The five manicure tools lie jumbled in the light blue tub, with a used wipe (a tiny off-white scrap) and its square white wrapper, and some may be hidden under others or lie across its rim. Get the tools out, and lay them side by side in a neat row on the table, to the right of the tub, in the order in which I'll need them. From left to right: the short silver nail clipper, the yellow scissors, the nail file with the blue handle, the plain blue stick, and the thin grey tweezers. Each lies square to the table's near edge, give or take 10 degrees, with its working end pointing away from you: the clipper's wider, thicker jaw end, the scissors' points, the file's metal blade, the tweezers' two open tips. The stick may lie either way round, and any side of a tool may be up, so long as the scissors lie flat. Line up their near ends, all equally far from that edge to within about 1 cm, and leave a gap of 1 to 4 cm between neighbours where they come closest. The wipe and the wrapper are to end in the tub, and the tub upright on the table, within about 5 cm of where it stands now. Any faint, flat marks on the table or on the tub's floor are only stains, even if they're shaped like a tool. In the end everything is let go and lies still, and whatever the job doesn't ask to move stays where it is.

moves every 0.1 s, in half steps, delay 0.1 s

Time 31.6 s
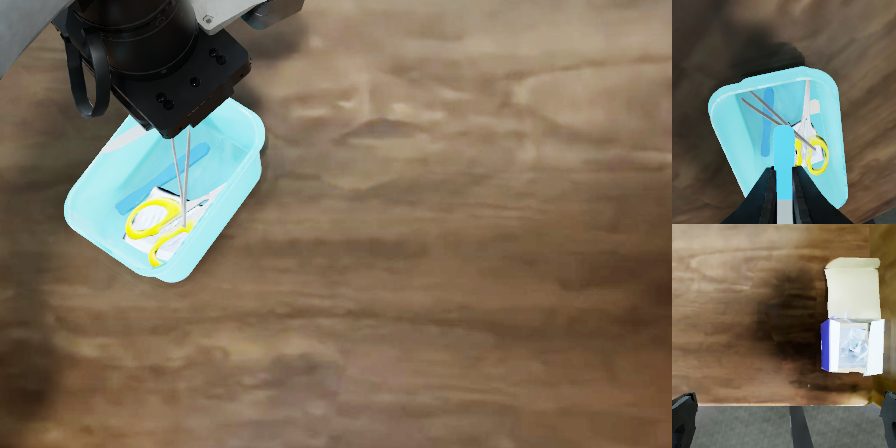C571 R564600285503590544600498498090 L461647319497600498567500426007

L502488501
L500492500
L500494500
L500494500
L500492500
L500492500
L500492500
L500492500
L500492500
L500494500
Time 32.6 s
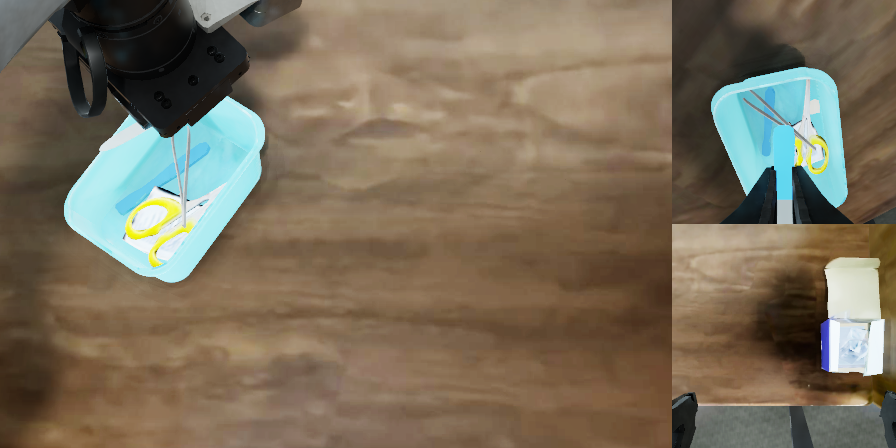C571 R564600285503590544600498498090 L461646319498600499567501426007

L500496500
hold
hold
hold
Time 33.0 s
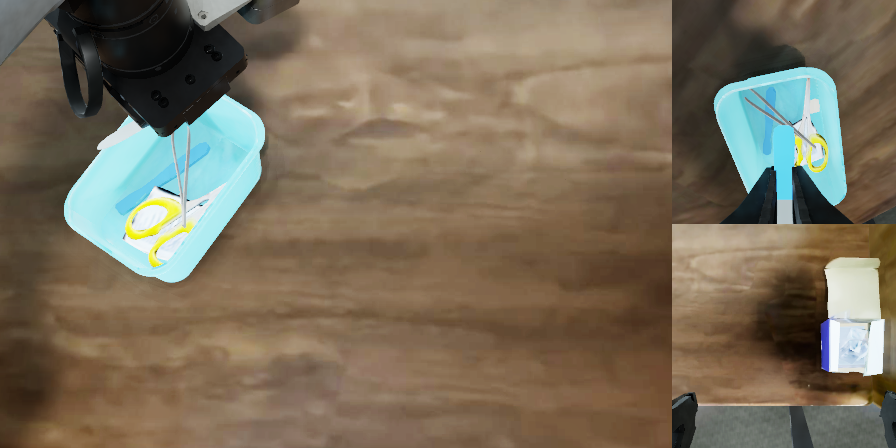C571 R564600285503590544600498498090 L461645319498600500567501426007

L514504489497516501500
L529506479499532502500
L541508469498546504500
L548508464498554504500
L547504470499558502500
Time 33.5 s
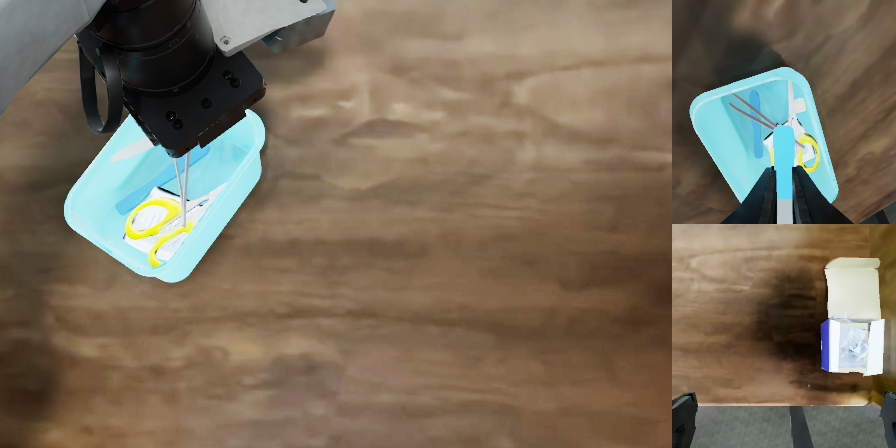C571 R564600285503590544600498498090 L465646315497600499556501417007

L542506472501558503500
L539506473501558503500
L540506471500558504500
L543506473500560504500
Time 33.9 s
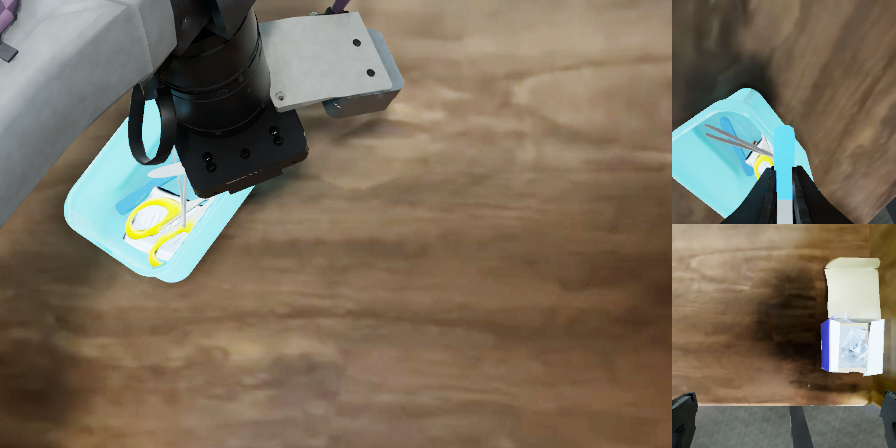C571 R564600285503590544600498498090 L472648310497600499532500405007

L542506472500560504500
L539508468498560504500
L537510467497558505500
L536510469498558504500
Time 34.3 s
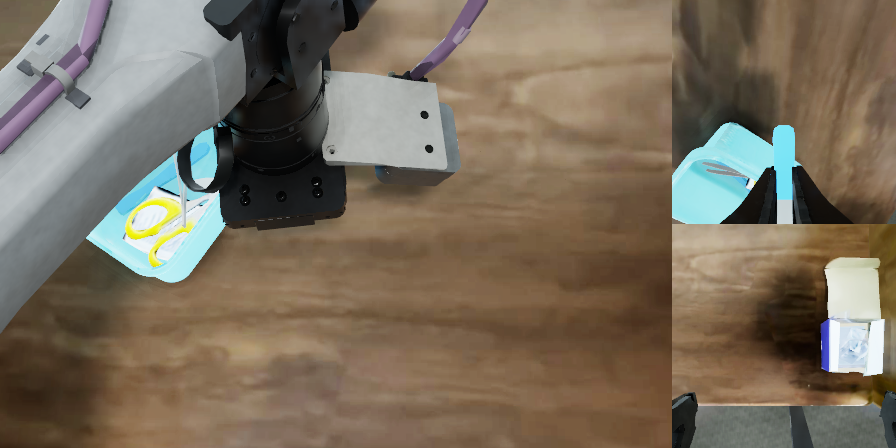C571 R564600285503590544600498498090 L479649304495600499504499400007

L538510470500560504500
L534514468497560505500
L534514468497560505500
L534518468497560505500
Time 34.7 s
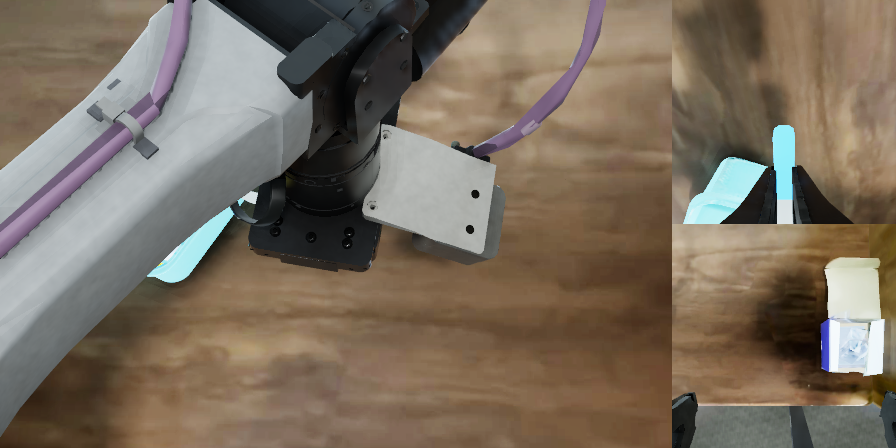C571 R564600285503590544600498498090 L485650299494600499476498403007

L533522467497560505500
L533524467497560505500
L533524467495558504500
L533524467495558504500
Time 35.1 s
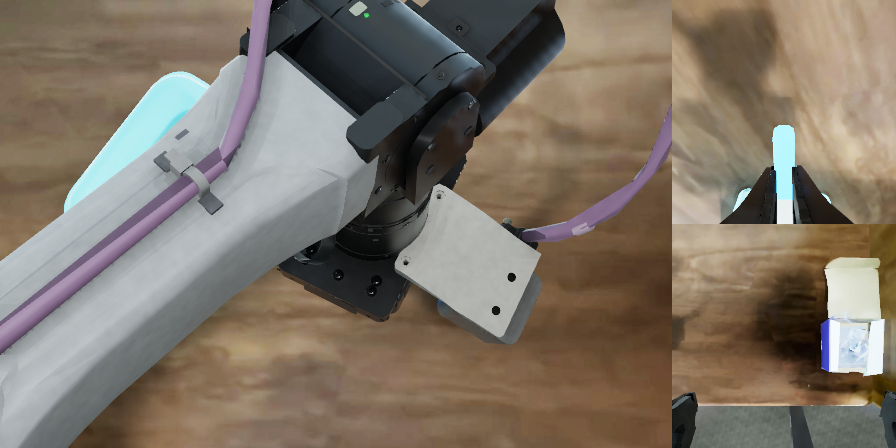C571 R564600285503590544600498498090 L490652294493600500449497414007

L533528467495558506500
L532532465494560508500
L532536465494560508500
L532540465493560510500
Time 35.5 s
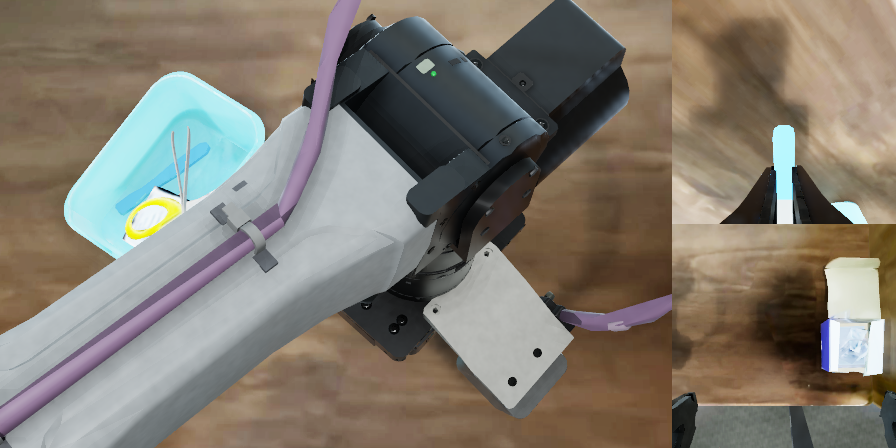C571 R564600285503590544600498498090 L496652289494600502428497431007

L532546465492560512500
L530552464489560512500
L532552465490560511500
L534546468491560509500
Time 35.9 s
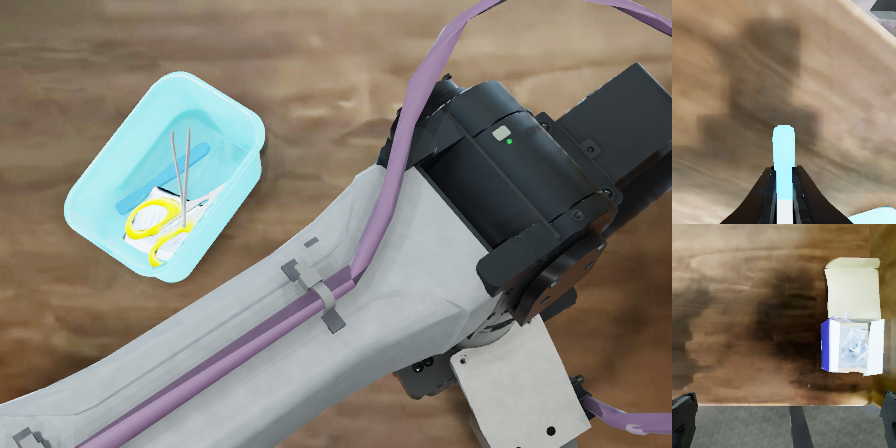C571 R564600285503590544600498498090 L501655283492600501411494454007

L537540467492560507500
L538542470492558507500
L536546469491556509500
L533554474493546510500
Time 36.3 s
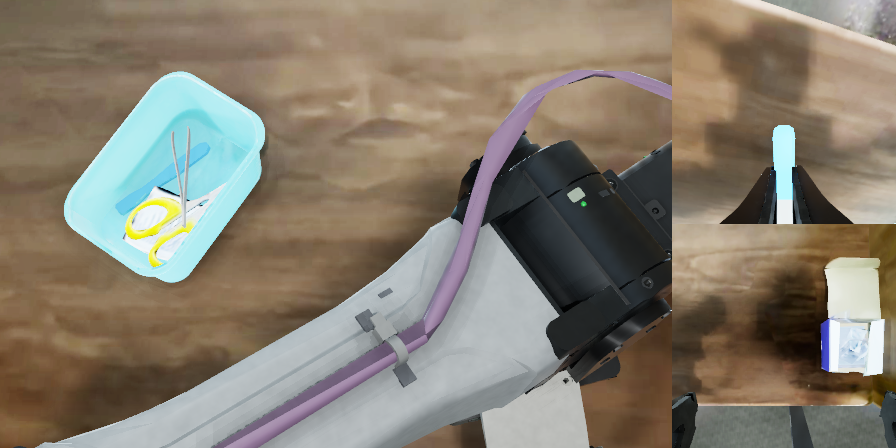C571 R564600285503590544600498498090 L507657279492600502402493481007

L529560479493538510500
L524568488493526510500
L520570497494518508500
L515562501496510507500
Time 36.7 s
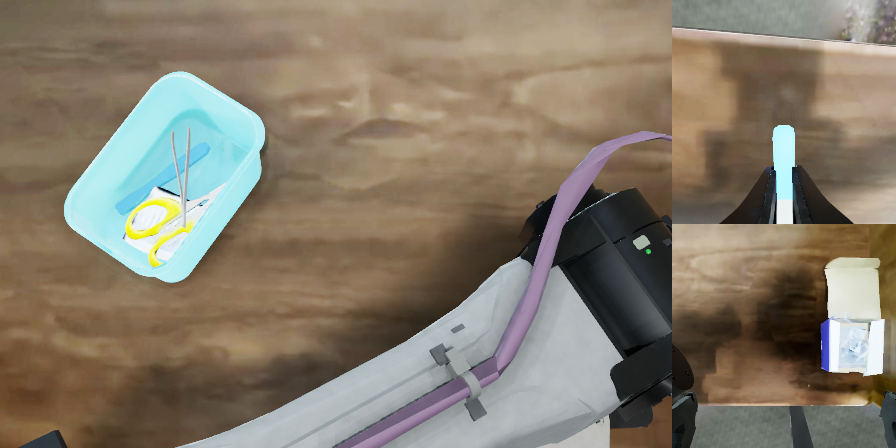C571 R564600285503590544600498498090 L511663276491600501400491498007

L512558499496508507500
L513552497497506505500
L513550497497504505500
L508550497496504507500
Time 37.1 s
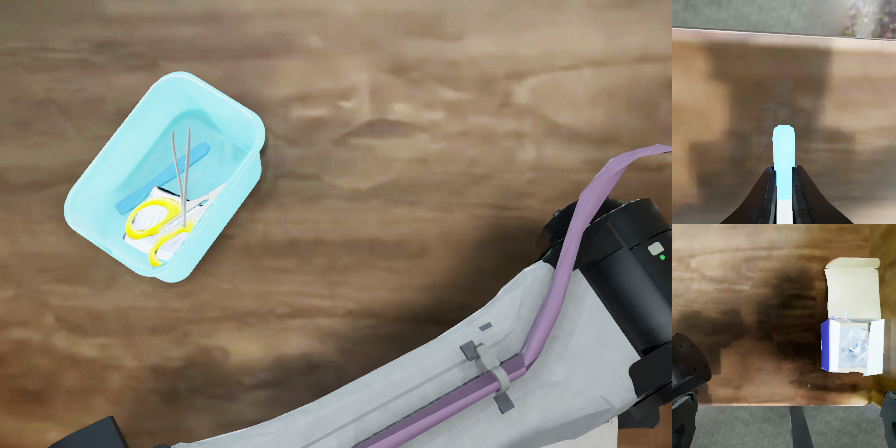C571 R564600285503590544600498498090 L513667277491600502400491500007

L508550497496504507500
L505544496496504507500
L501530494496504507500
L499518493496504507500
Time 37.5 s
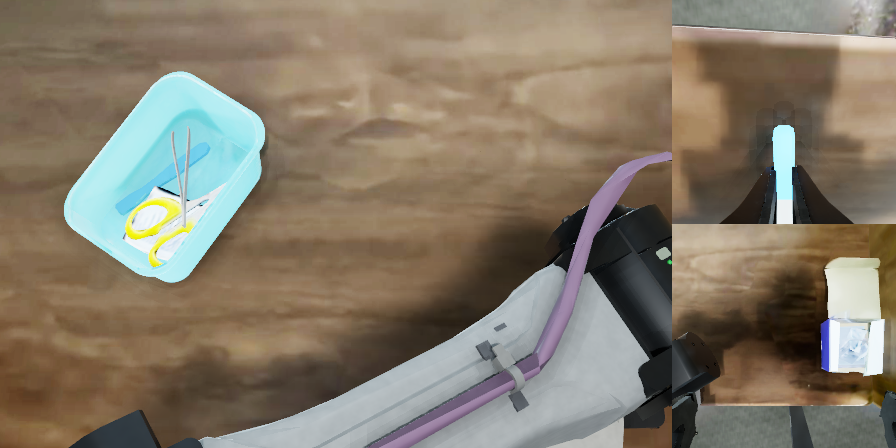C571 R564600285503590544600498498090 L515670277491600502400491500007

L498518495496504507500
L497520494495502509500
L493522492494502511500
L491524491494504511500
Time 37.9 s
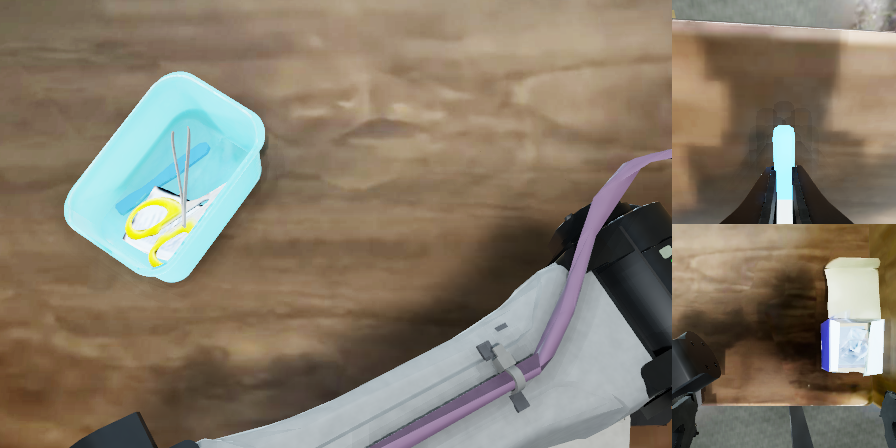C571 R564600285503590544600498498090 L516669278493600503400493500007

L488530489494504512500
L487532486494504512500
L487532486494502512500
L487532486494502512500
L486532488494502512500
L486532488494502512500
L486532488494502512500
L486532488494502512500
L486532488494502512500
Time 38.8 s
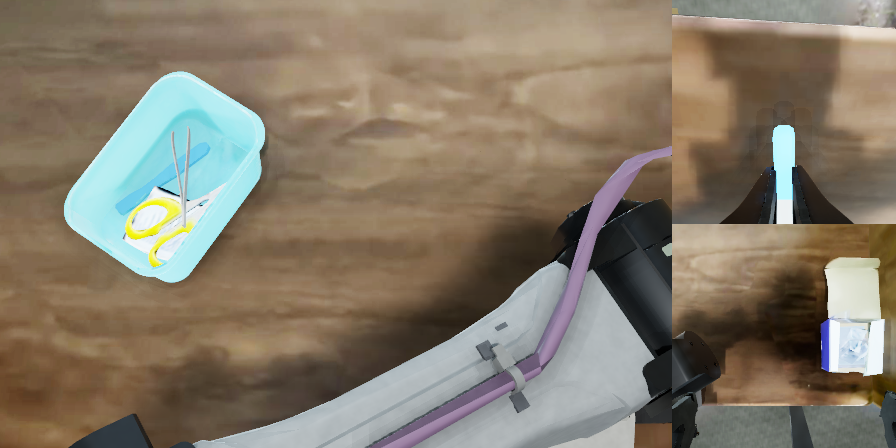C571 R564600285503590544600498498090 L516668278493600503400493500007

L486530488494502512500
L491518491495502509500
L496504495
L496502498
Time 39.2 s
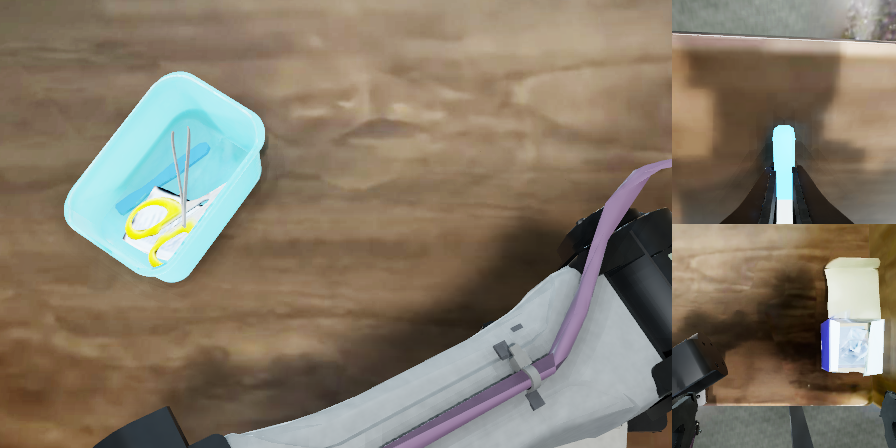C571 R564600285503590544600498498090 L515672277489599500401489501007

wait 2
L498504499
L499508497
L499508497499502502517
L499506497499502502517
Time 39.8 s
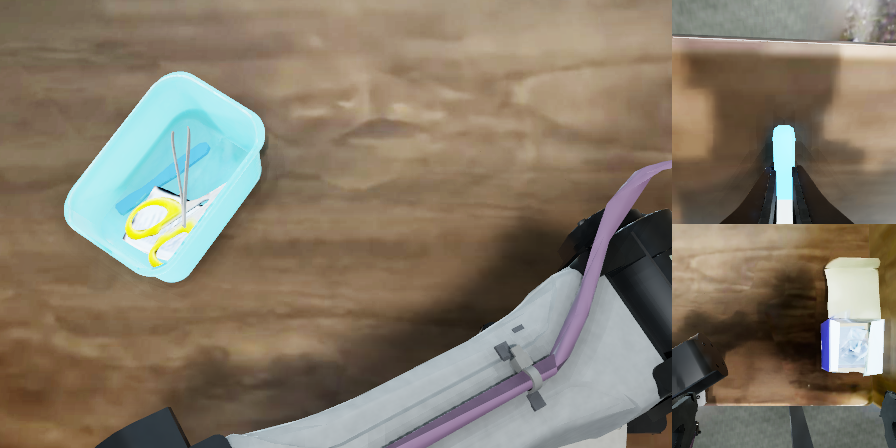C571 R564600285503590544600498498090 L515672276488599500401488501010

L499506497499502502511
L498504499
hold
hold
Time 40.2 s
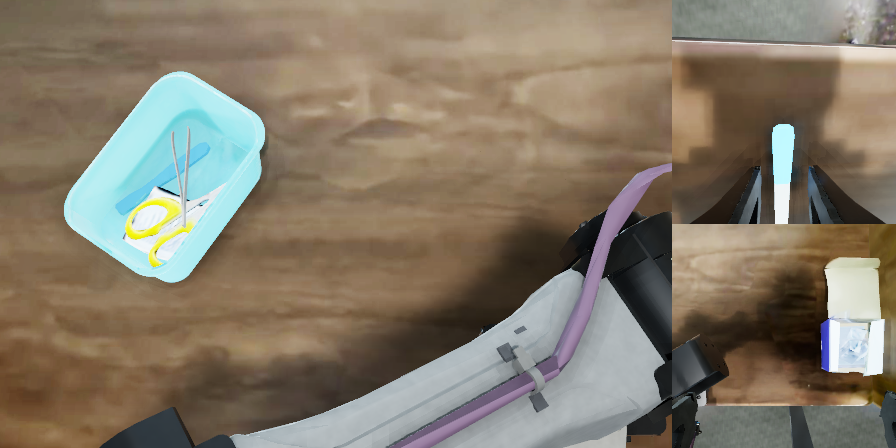C571 R564600285503590544600498498090 L515672276488599500401488501023

L498478499
L500454500
L502430501
L498420499
L489424494500498500500
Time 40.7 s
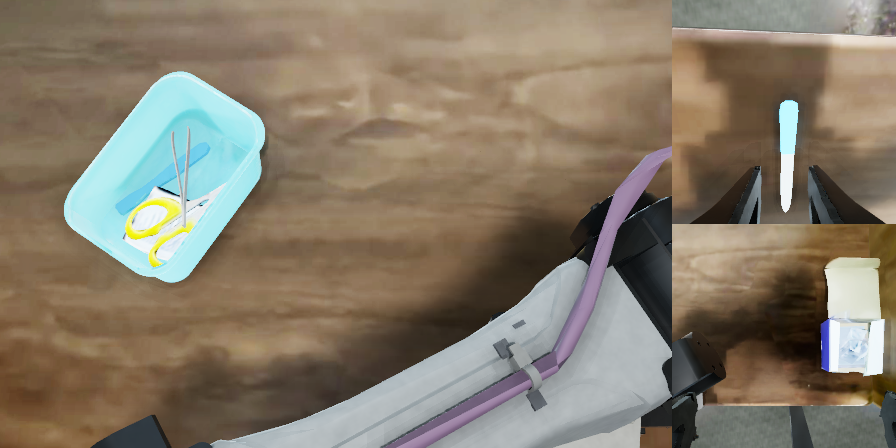C571 R564600285503590544600498498090 L517666277490599501401490501023

L483432494500494500500
L473444500502480501500
L474438511504468497500
L471438521506454497495
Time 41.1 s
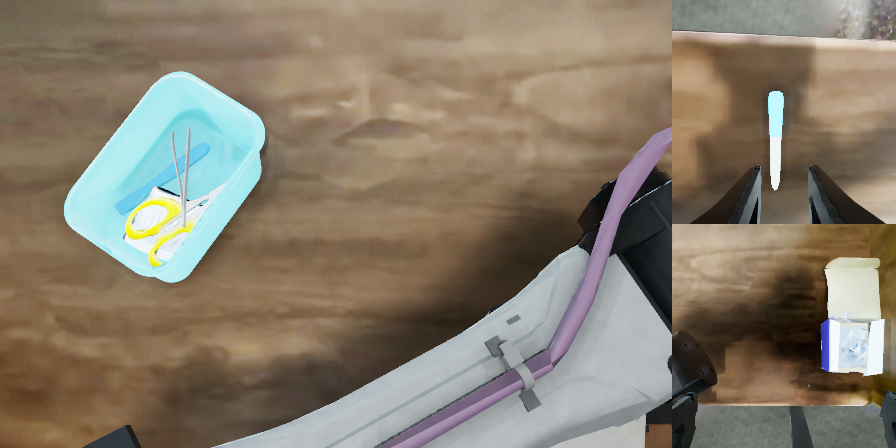C571 R564600285503590544600498498090 L515661276487599499401487499023

L467438530508444497495
L462442534509438496495
L459444535512436495500
L461446532512436495500
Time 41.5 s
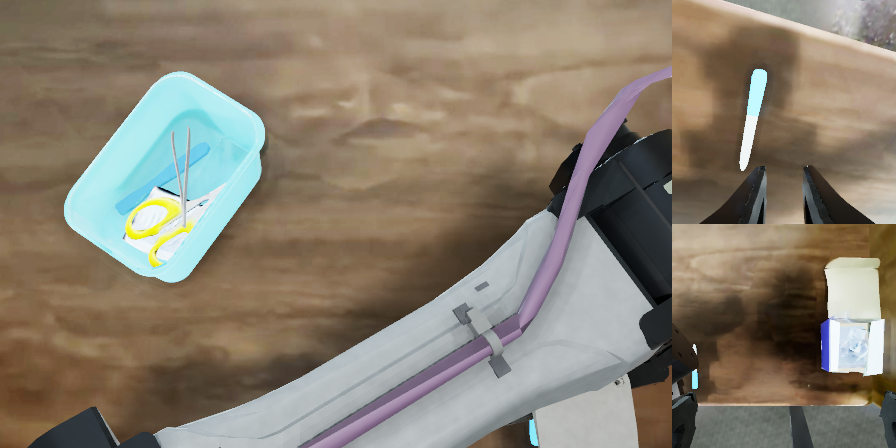C571 R564600285503590544600498498090 L510658279485599498404485477018

L460450529511436497500
L462456530511434497500
L456460529510434498500
L456460529510434498500
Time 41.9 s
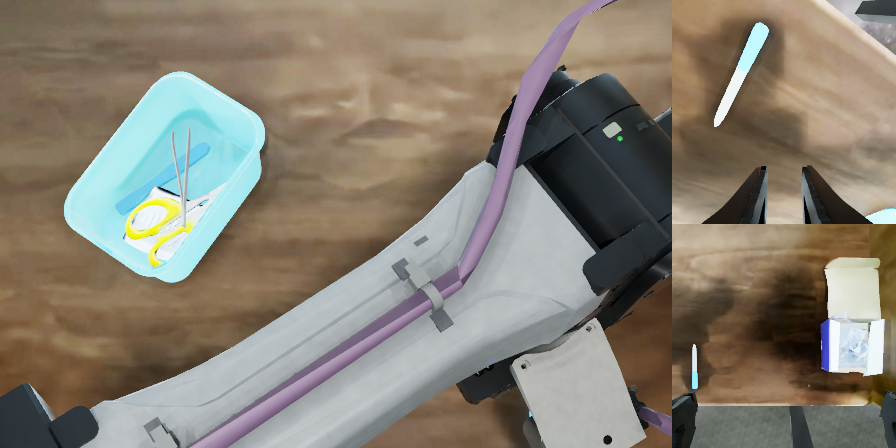C571 R564600285503590544600498498090 L506655283486599497414486450017

L456456529510434498500
L458456528513434497500
L457458527513434497500
L457458527513436497500
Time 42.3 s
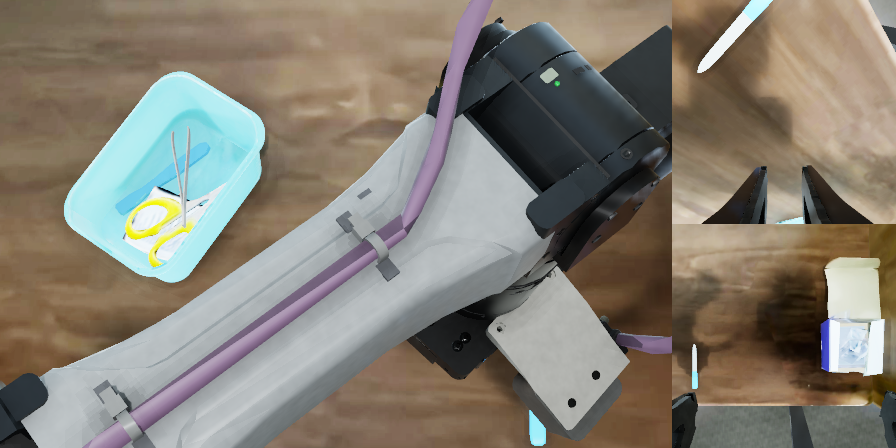C571 R564600285503590544600498498090 L500653286485599496433487427017

L458458528513434497500
L459458531513434496500
L457458527513434496500
L457458527513434496500
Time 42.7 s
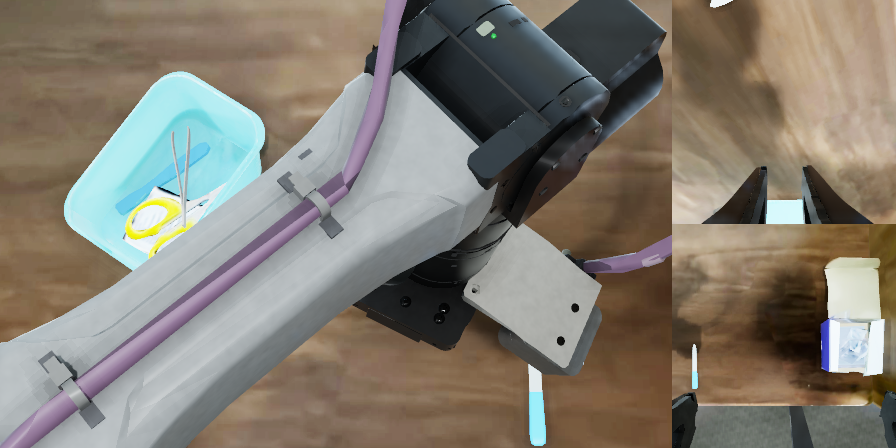C571 R564600285503590544600498498090 L495652290485599495457489411017

L459458531515436497500
L461458532516436495500
L459460531515436497500
L458458530515434497500
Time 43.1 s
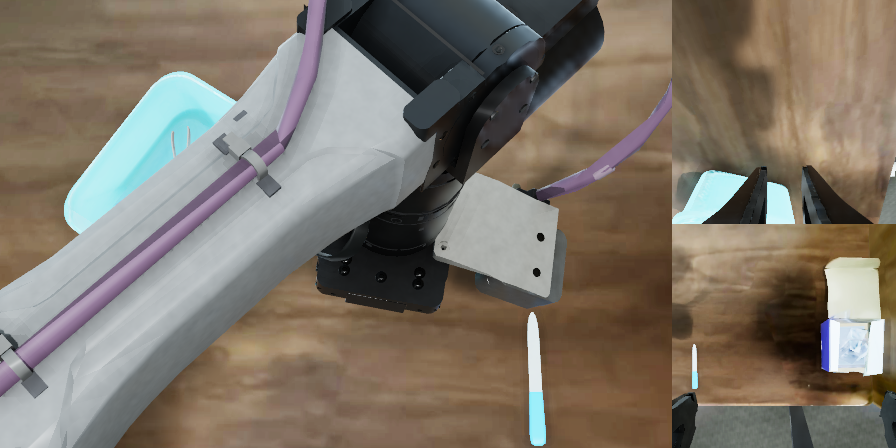C571 R564600285503590544600498498090 L490650293485599494484492402017

L459458531515434497500
L458458528515434497500
L458458528516434495500
L458458530516434495500
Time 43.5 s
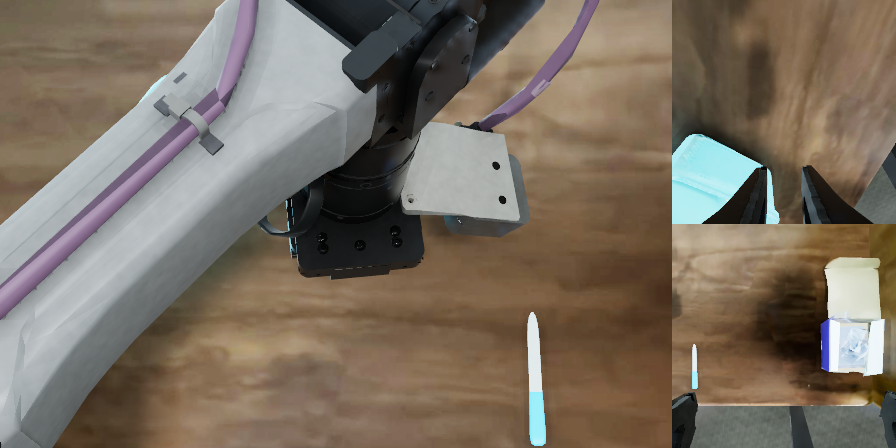C571 R564600285503590544600498498090 L485648298486599494513496401017

L458458530515434497500
L459462531517434498500
L459464531517436498500
L461462532518436496500
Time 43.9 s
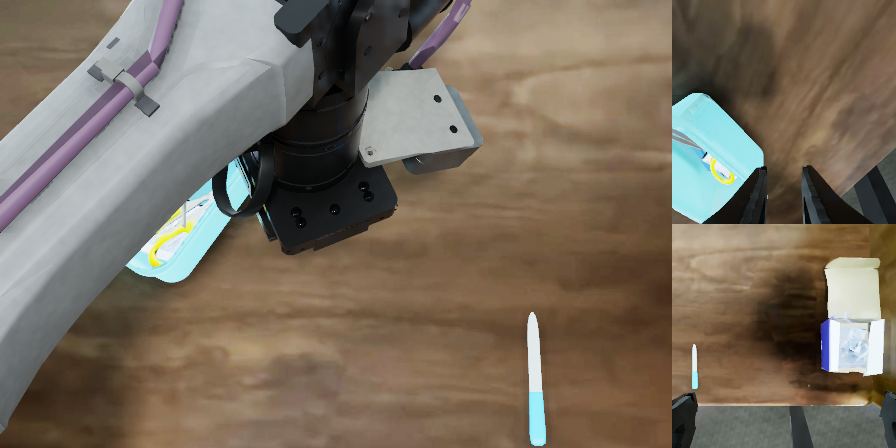C571 R564600285503590544600498498090 L480647301487599493541499409017

L458462533518434496500
L458460534520434497500
L458460534520434497500
L458462534520436497500
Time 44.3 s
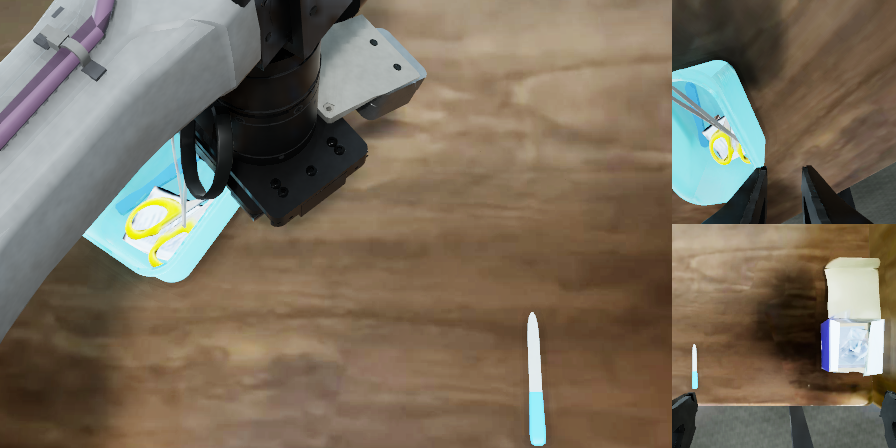C571 R564600285503590544600498498090 L474647305487599493565503424017

L458460534520434497500
L458458537521434498500
L458458537522434496500
L460456538522436496500
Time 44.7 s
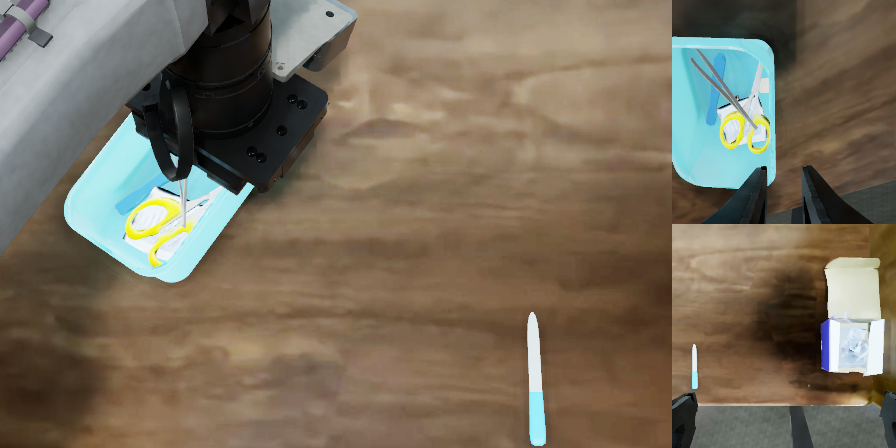C571 R564600285503590544600498498090 L469647309488599493584506446017

L458458537522436496500
L459456540524434497500
L459456540524434497500
L460456542526434498500
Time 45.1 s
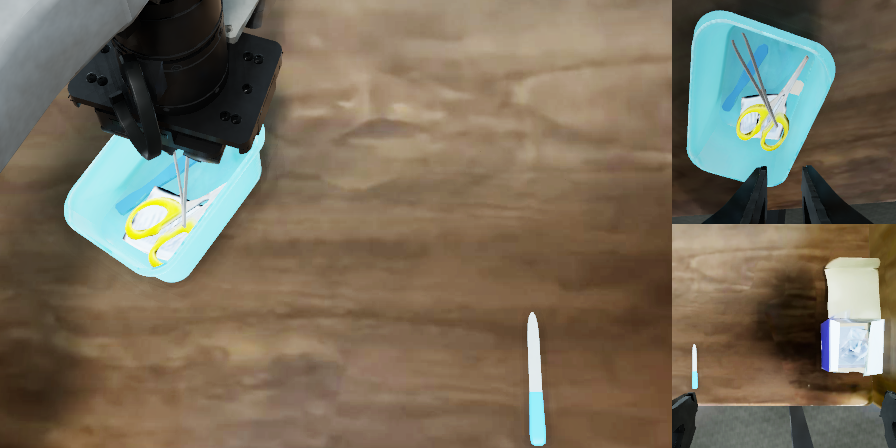C571 R564600285503590544600498498090 L463646313489599493596508472017

L460460542524436497500
L466472536521444499500
L473484531515454501500
L481488524512468502500
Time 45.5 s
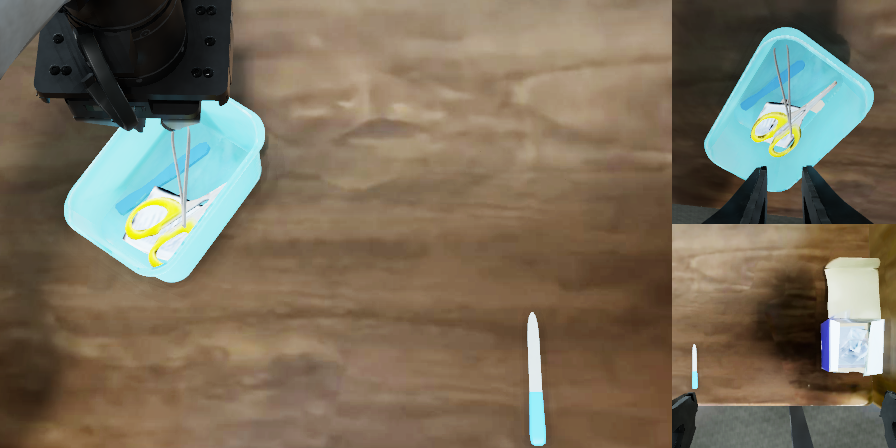C571 R564600285503590544600498498090 L458644317491599496600509499017

L490498520508478502500
L490508515504486505500
L491514513503490504500
L490516511502490505500
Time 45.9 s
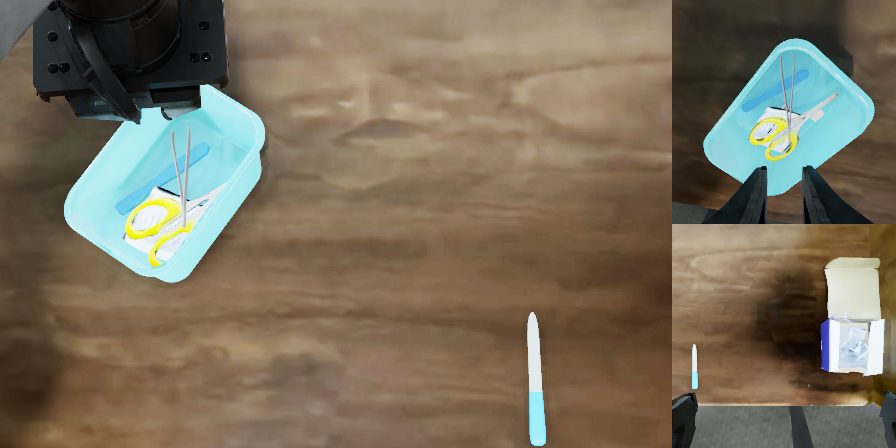C571 R564600285503590544600498498090 L458645319491600496599509507017

L492516512502492505500
L492518512500492504500
L492514512503494504500
L492504512504494502500
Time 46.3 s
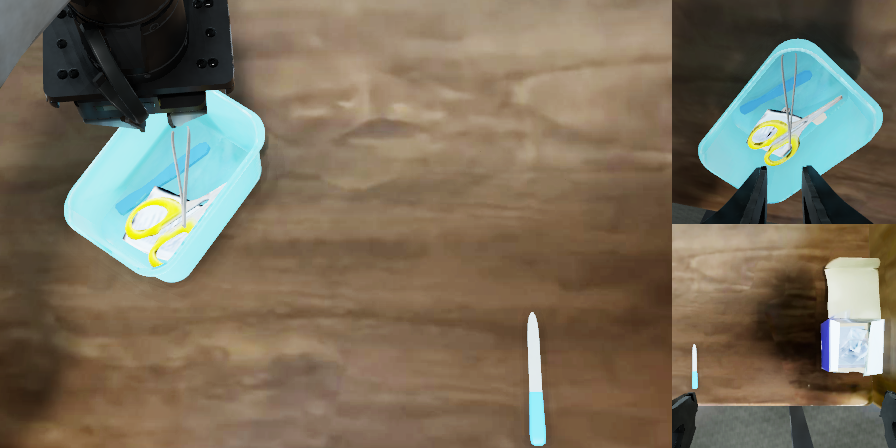C571 R564600285503590544600498498090 L458648319490599494599511508017

L493496510505494503500
L492496512505494503500
L492496512505494503500
L492496512505494503500
L493496510505494503500
L491498509505494503500
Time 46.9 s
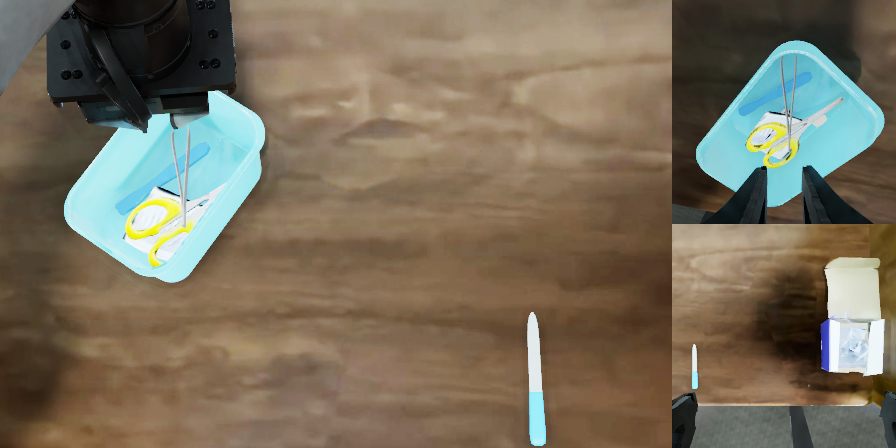C571 R564600285503590544600498498090 L458648319489599494599511508017

L491498509505494503500
L494498508504496502500
L494498508504496502500
L494498508504496502500
L494498508504496502500
L494498508504496502500
L494498508504496502500
L494498508
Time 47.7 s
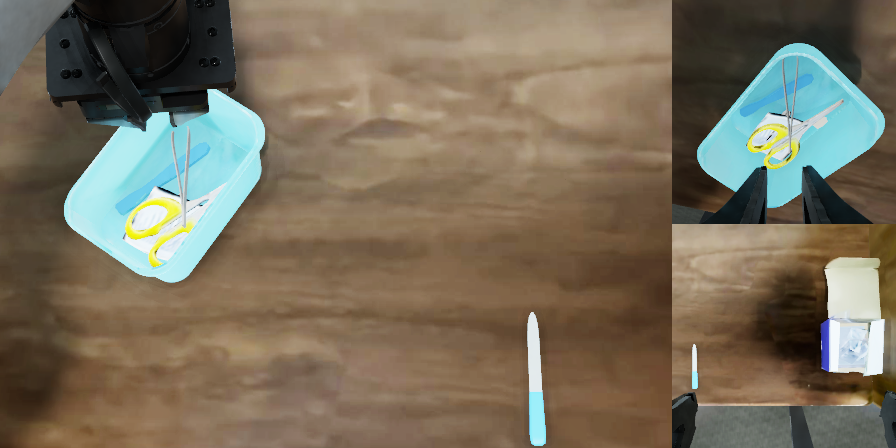C571 R564600285503590544600498498090 L458648319489599494599512509017

L495500506
L495500504
L496500503
L496500503
L496500503
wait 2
